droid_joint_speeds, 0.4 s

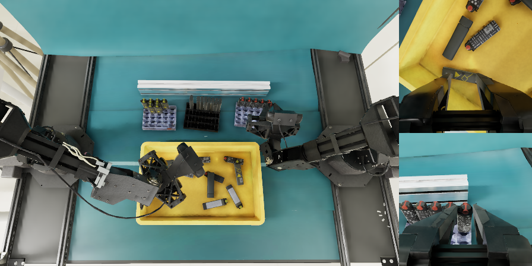R joints 10 16 46 -67 80 151, 148 -214 89, 95 -9 -31, -9 -100 2, 19. L joints -21 8 20 -160 -65 115, -67 109 93, 29 -8 -95, -80 -57 -19, 31. Camera -158 24 806, 29 -1 -96, 0 -100 1

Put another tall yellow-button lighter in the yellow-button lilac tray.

[0.00, 0.00, 0.00, 0.00, 0.00, 0.00, 0.94, 0.00, -0.01, 0.01, 0.00, 0.00, -2.03, 0.54]
